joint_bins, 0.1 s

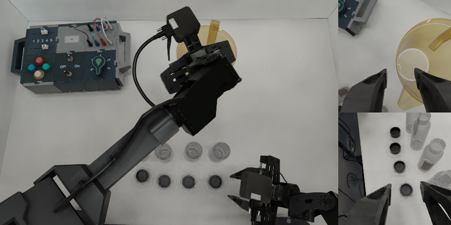R joints 13 -36 65 -132 -53 88, 154 -131 201, 10 65 -75, 98 -18 -3, 38. L joints -48 25 -25 -150 -82 101, 426 -13 285, 45 24 -86, 47 -88 0, 38. Camera 165 -3 835, 26 5 -96, 2 -100 -4

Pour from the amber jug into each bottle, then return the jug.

124 129 113 127 114 134 144 128 128 128 128 128 128 142
